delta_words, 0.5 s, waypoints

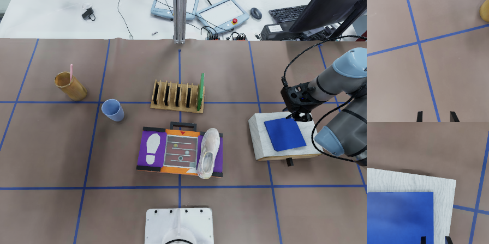R 429 662 288, 0 100 0, -20 0 98, 30. L -804 580 232, 4 100 8, 97 -2 -24, 42. Camera 820, 2 94 35, 100 -2 0

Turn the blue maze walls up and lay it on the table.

R left 6 down 36 away 19 tipaway 0 close 30 L right 0 close 1
